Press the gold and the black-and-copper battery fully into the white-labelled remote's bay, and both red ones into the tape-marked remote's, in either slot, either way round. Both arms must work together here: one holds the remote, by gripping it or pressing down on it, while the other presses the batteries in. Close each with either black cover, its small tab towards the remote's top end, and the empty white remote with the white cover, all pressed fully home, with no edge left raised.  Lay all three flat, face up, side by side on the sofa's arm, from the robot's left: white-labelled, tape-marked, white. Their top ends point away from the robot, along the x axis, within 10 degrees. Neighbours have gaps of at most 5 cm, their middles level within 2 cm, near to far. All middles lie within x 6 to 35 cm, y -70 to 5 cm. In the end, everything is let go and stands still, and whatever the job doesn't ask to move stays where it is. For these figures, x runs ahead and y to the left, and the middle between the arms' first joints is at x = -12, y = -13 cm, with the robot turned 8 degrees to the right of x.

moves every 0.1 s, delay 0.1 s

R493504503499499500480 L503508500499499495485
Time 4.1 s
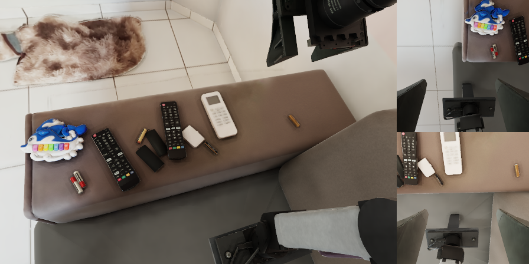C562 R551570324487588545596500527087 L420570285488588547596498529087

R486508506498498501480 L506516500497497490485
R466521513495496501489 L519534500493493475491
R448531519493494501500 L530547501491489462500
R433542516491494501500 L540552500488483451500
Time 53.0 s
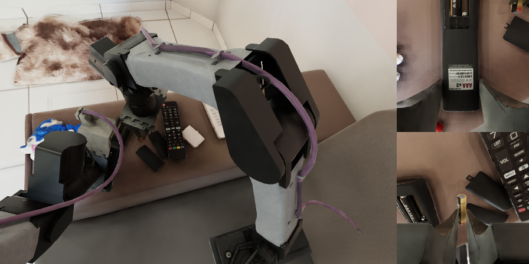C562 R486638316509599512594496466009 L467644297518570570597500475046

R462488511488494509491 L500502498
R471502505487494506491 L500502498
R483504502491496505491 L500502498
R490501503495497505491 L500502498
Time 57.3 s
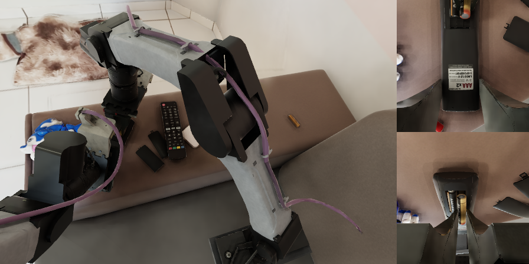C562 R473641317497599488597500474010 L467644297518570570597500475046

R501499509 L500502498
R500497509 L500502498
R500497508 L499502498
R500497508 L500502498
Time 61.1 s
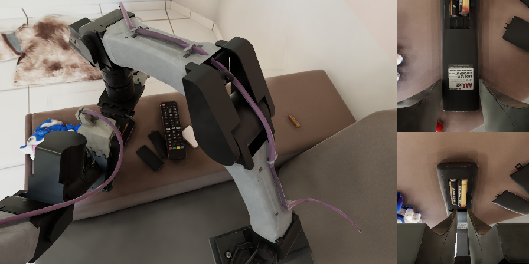C562 R473637317500600498597500474012 L467644297518570569597500474046

L499502498
R501503501500500500494 L500502498
R502505503500501500494 L500502498
R503508503 L499502498
R503510503 L499502498
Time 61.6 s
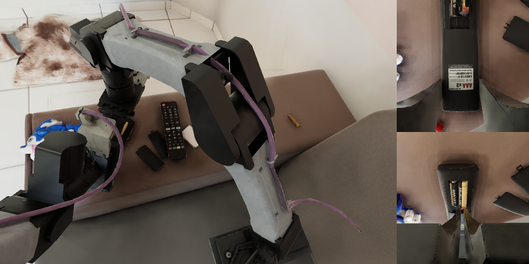C562 R473638317499600498597500474003 L467644297518570569597500474046

R507516502499501497500 L500502498
R510521501498501495500 L500501498
R516531499497501491500 L499502498
R522542496495501488500
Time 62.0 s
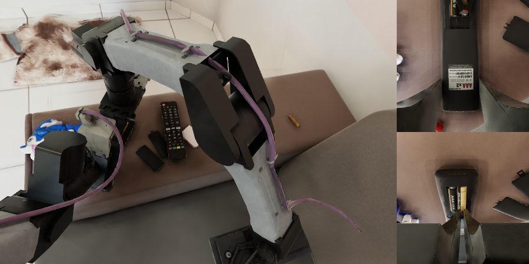C562 R474640317500600499597500474003 L467644297518570569597500474046

R526550494494501485500
R531558491493501482500 L500502498
R533560490492500482500 L500502498
R535563490492500481500 L500502498
R531558492493501482500 L499502498
R529554492493500483500 L499502498
R519536497495501489500 L500502498
R509518501497501494500 L500502498
R504501502498501498500 L500502498
R498483505499501502500 L499502498
R497479505 L499502498
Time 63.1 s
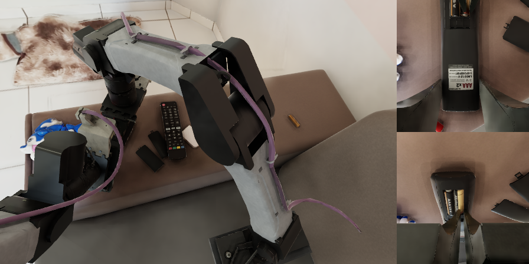C562 R475641316502600498597498474003 L467644297518570569597500474046

R495478507501501503500 L500502498
R496484505 L500502498
R497488505 L499502498
R498490505 L499502498
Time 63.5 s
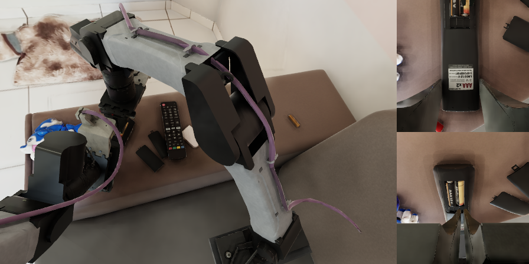C562 R474637317501600499597498474003 L467644297518570569597500474046

R498490505 L500502498
R498491505 L500502498
R498491505 L499502498
R498493503 L499502498
R499495501 L500502498
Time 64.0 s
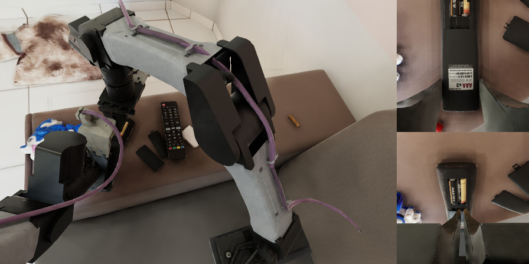C562 R473636317501600499597499474003 L467644297518570569597500474046

R499497501 L500502498
L500502498
L499502498
L499502498
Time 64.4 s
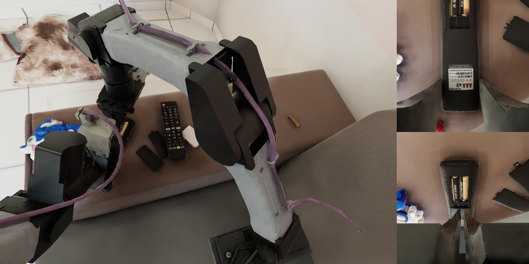C562 R473635318499600499596500474003 L467644297518570569597500474046

L499502498
L500502498
L500502498
R501501500500500500537 L499502498499499500523
R501501500500500500537 L499502498499499500523
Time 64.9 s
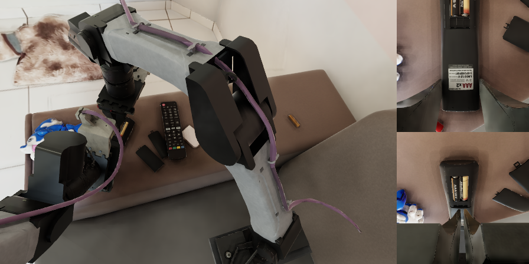C562 R473635318499600499596501474011 L467644297518570569597500474046

R501501500500500500521 L500496499499499500521
L501491499
L500476500
L499461504503499499500
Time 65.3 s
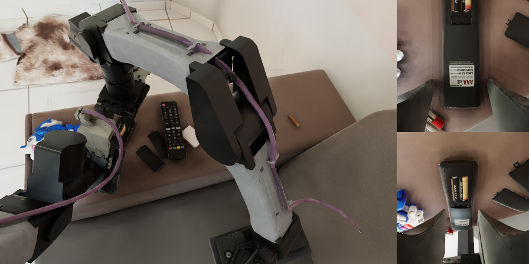C562 R473635318499600499596501473040 L466644295517573567597500475068

R504499492500491500500 L485452513508493498500
R507497487501482500500 L473442527515488497500
R516497479502463501500 L445443530519478498500
R522498474503447501500 L424449525519470499500
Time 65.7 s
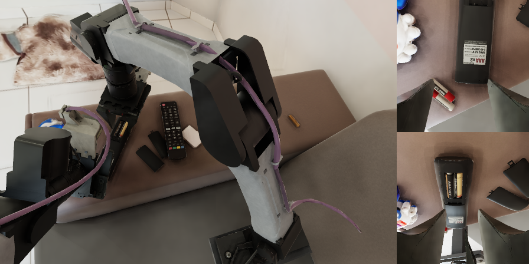C562 R475634316499600499598501481040 L459639291511576564599500484068

R529505469502435499500 L410460512515466501500
R531511470502428498500 L406469501511464502500
R529515477501436497500 L410478491507465501500
R525516484501445496500 L414484485504467501500
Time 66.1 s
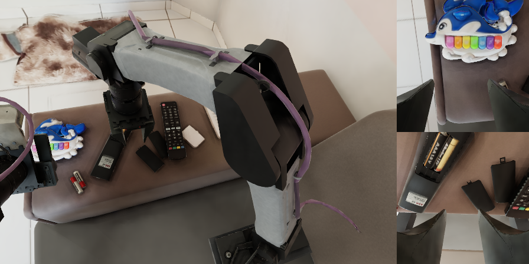C562 R484634307497600500593502538040 L430634290484572567597500524068

R515511492501463497500 L436485489504475501500
R508507496501477498500 L455483497505483502500
R503505499501487499500 L473479506507491504500
R501504499501492499500 L481477512507495504500
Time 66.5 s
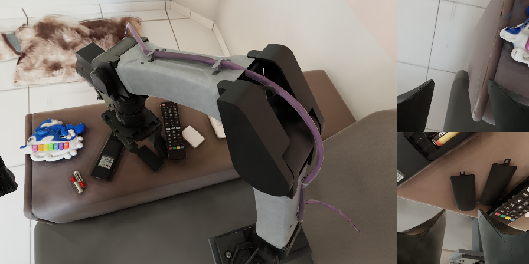C562 R489636304499600499574502567040 L413637282469576557588500548068

R501504498501495499500 L486475514508497505500
R500504498501496499500 L486475515508498505500
R501504498501497499500 L486475515508497505500
R500502499 L486475515508498505500
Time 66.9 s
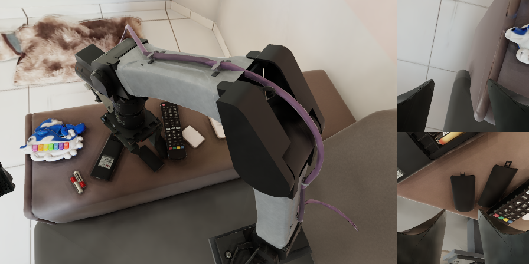C562 R489637304499600499571501570040 L412637282468576557587500549068

L489479512507498504500
L493485508506498503500
L496490504504499502500
L498494503
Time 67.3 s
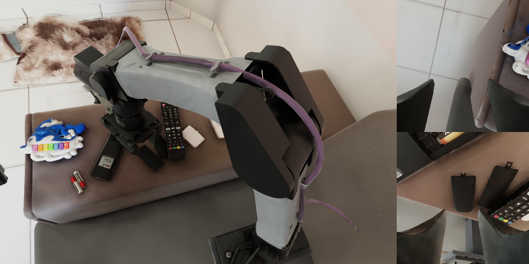C562 R489637304500600500570501571040 L409632285465572560587500550068

L499497502
hold
hold
hold
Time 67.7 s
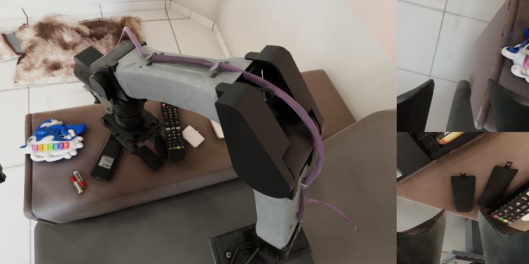C562 R489637304500600500570500571040 L409631286464571561586500550068

R500504501
R500508503
R502514503499499499500
R503518503
R504518502498499498500
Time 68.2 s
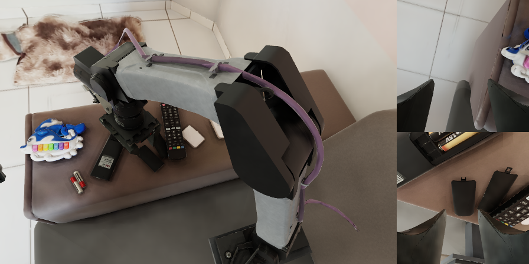C562 R488638305498600501570501572040 L409631286464570561586500551068

R506517501498499497500
R506518500497500496500
R506520500497500496500
R506523500497500496500
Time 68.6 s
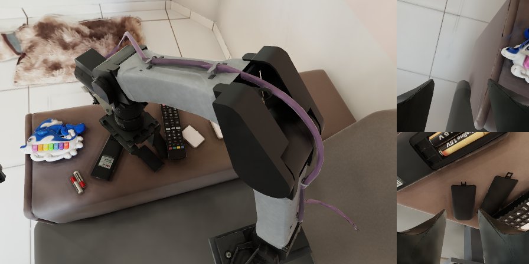C562 R487640305496600502569501573040 L409631286464570561586500551068

R507525499497500496500
R508523499497500496500
R507520499497500496500
R507517499497501496500
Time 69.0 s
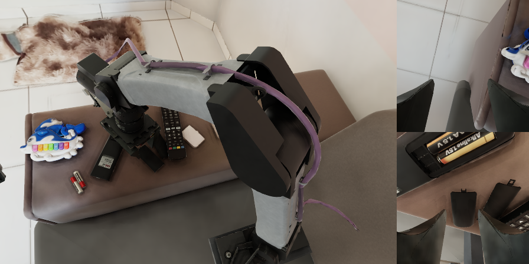C562 R487642305496600503569501573040 L409631286464570561586500551068

R507516499497501496500
R507515499497501496500
R506515500497501496500
R506515500497501496500
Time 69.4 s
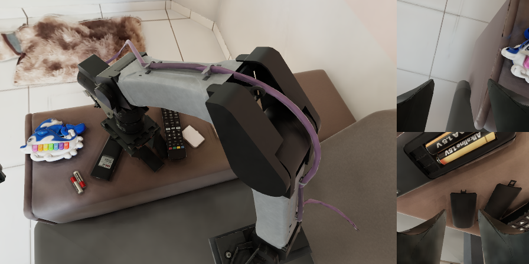C562 R488643305496600502568501573040 L409631286464570561586500551068

R505512500497500496500
R502506500
R501502501
hold
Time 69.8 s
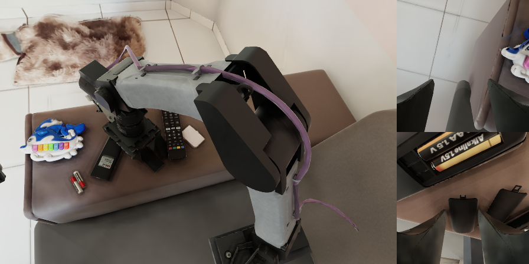C562 R488646305499600500568500573040 L409631286464570561586500551068

R501501501500500499460
R501501501500500499460
R500500500499500500468
R500499500499500500468
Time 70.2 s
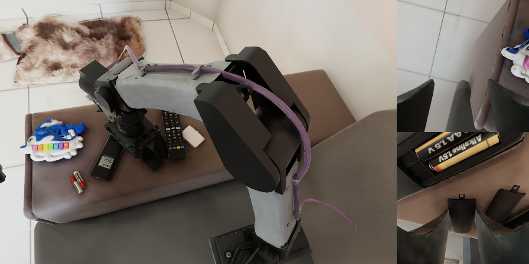C562 R489646305500600501568500573032 L409631286464570561586500551068

R500492500499500500468
R500485500
R497473501500499501490
R493461503501497503490
R491462506501486505490
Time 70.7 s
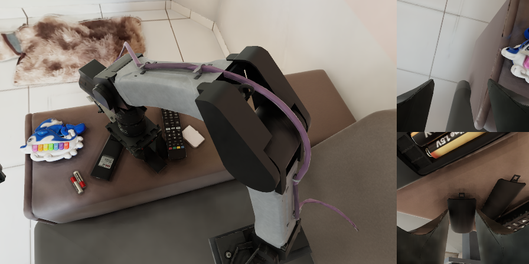C562 R490643304504600498568499573032 L409631286464570561586500551068

R489466507502475506490
R488472510501458507490
R487476512500446507490
R483479512500437507490
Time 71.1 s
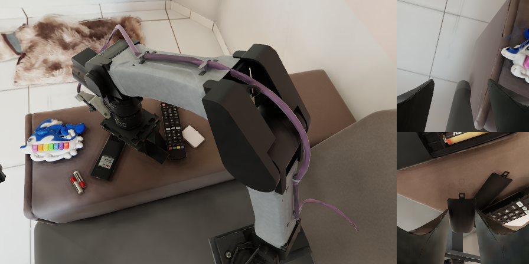C562 R490638306504600498548500588032 L409631286464570561586500551068

R480483511499432507490
R477487509498430506490
R475490509497429506490
R472492507497428506490
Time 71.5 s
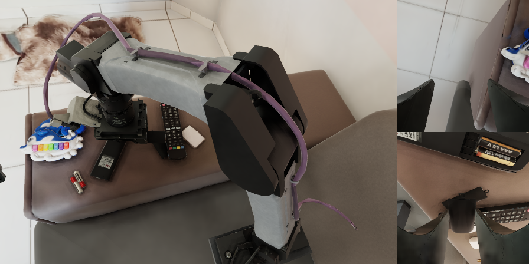C562 R486634311501600498486502599032 L409631286464570561586500551068

R469492505497428506490
R466493501497429506490
R464494499497431507490
R469498496497443506490
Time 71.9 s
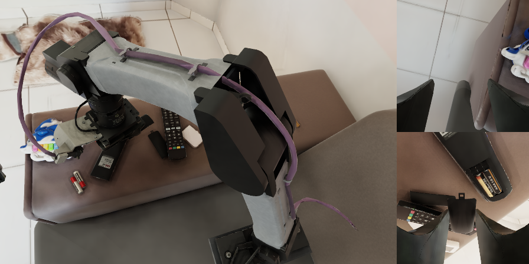C562 R479633314501600496426503568032 L409631286464570561586500551068

R474502494497455505490
R481503494498471504490
R486502494498483504490
R489499494498491504490
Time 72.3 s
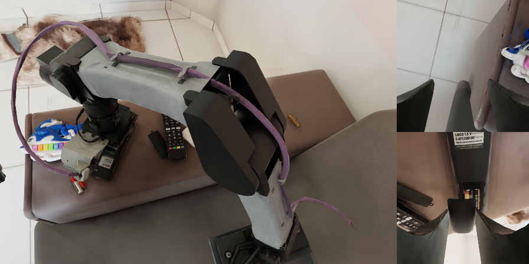C562 R475635314501600494405503532032 L409631286464570561586500551068

R491498494498495504490
R493498493498497503490
R493498493498498502490
R494498493498498502490
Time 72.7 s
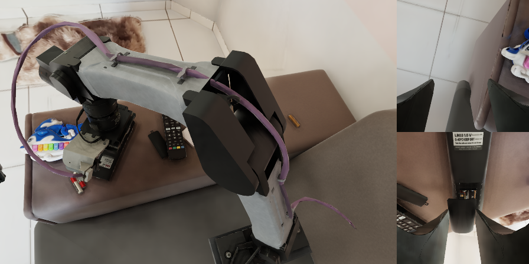C562 R474635314501600494404502527032 L409631286464570561586500551068

R494498493498498502490
R495498494498499502490
R496497496
R497497498
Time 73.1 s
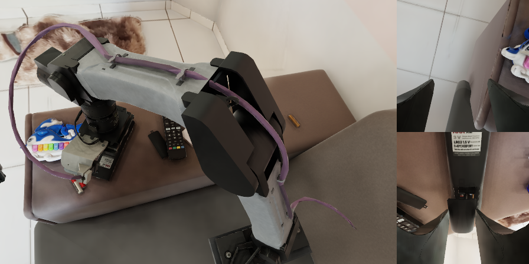C562 R473635313500600493403502526032 L409631286464570561586500551068

R498497500
R498497501
R498497501
R499498501
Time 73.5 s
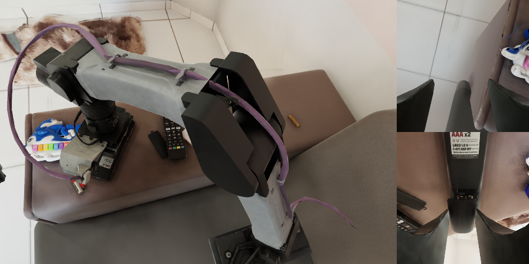C562 R472635312499600492403501526032 L409631286464570561586500551068

R499498501
hold
hold
hold
hold
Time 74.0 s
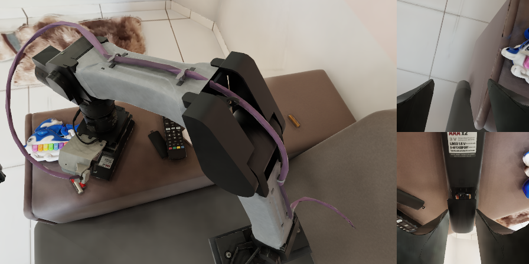C562 R472635313498600492403500526032 L409631286464570561586500551068

R501501501
R501503501
R502508501
R503512501
R504516500
R508519498
R509520497498500497490
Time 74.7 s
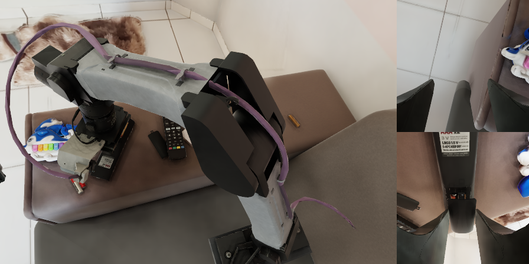C562 R470636314496600494403498526032 L409631286464570561586500551068

R510521496498500496490
R513526493496500494490
R516531491494500492490
R519537487492500491490
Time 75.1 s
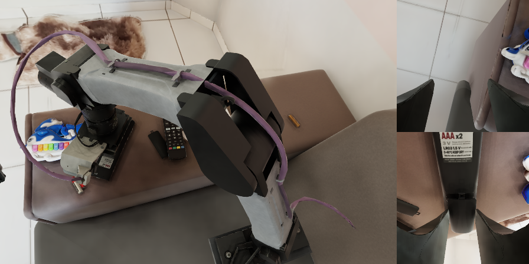C562 R471639313497600493403499526032 L409631286464570561586500551068

R521540484491500490490
R524543482490500489490
R526544481489500488490
R526544480489500488490
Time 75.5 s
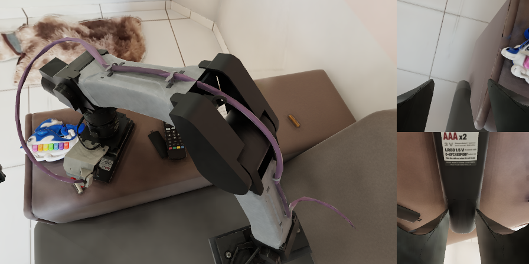C562 R472642313499600492403501526032 L409631286464570561586500551068

R526544480489500488490
R526544480489500488490
R526544480489500488490
R526544480489500488490
R526544480489500488490
R526543481489500488490
R526543481489500488490
R526544481489500488490
R526544481489500488490
R521536484491500490514
R517528488493500493511
R510512495496500496509
R503490503501500500500
R502475504502501501500
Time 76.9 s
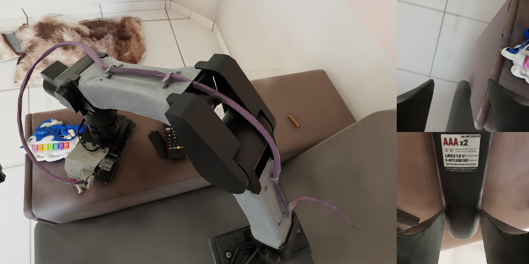C562 R472643312499600491403502525043 L409631286464570561586500551068

R501461506503501502500
R501450506500506507500 L506497504501502501500
R502443506497511512500 L512494507503505501500
R504437502487521522500 L533487517507513503500
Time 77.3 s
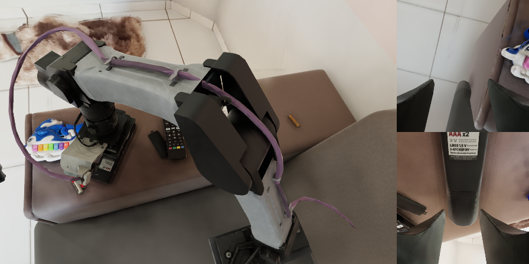C562 R472635312499599489404502526043 L409631286464570562587500550068

R508435500479530530500 L551482524510521505500
R511428494471535536500 L573488524510528504500
R513424485465535539500 L584500518506531502500
R512419478462531541500 L590516509500532499500
